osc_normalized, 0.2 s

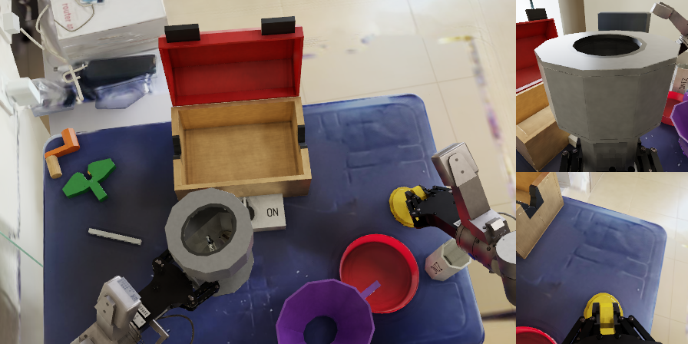R 433 -290 64, 67 24 -71, 34 -94 1, 14. L 357 62 130, 57 -81 -16, -82 -57 1, 54. Camera 153 12 988, 36 -5 -93, -14 -99 0

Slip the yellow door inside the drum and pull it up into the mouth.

[0.016, 0.001, 0.014, 0.004, -0.006, -0.008, 1.00, 0.000, 0.000, 0.000, 0.000, 0.000, 0.000, -0.09]
